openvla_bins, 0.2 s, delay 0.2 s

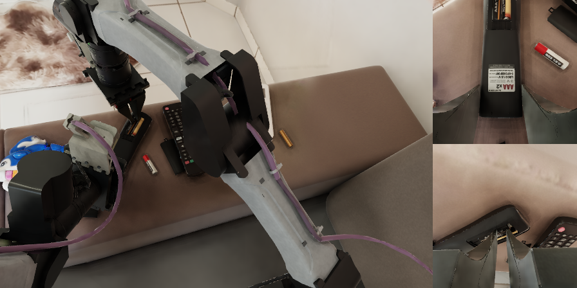R -172 -58 618, -13 43 89, 78 -51 36, 10. L -200 51 575, 19 -48 85, 94 34 -2, 46. Camera 578, 15 -45 -88

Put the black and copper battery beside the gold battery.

128 128 128 128 128 128 28 129 124 121 134 129 127 188
